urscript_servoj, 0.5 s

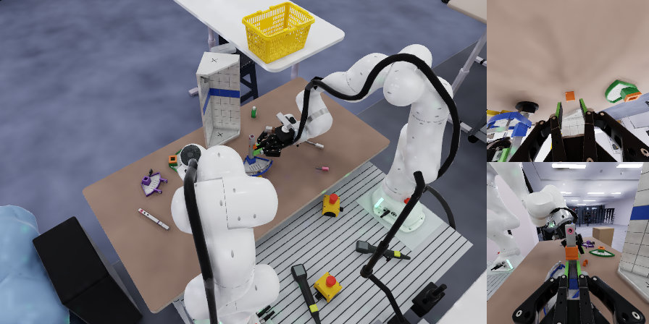R joints 43 12 -19 -144 120 103 -155, 426 -1 117, 16 99 0, 99 -16 2, 18. L joints -24 -1 -5 -145 -54 168 -110, 490 171 54, 35 -36 -87, 71 70 -1, 45. Camera -274 578 1171, 50 -38 -78, -60 -80 0
servoj([0.7447, 0.2033, -0.3321, -2.5081, 2.1019, 1.7921, -2.7069]) # right
rq_move(202) # right
servoj([-0.4138, -0.0120, -0.0953, -2.5395, -0.9395, 2.9402, -1.9189]) # left
rq_move(125) # left

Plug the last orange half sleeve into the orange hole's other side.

rq_move(255) # right
servoj([-0.4199, 0.0165, -0.1017, -2.5244, -0.9623, 2.9631, -1.9033]) # left
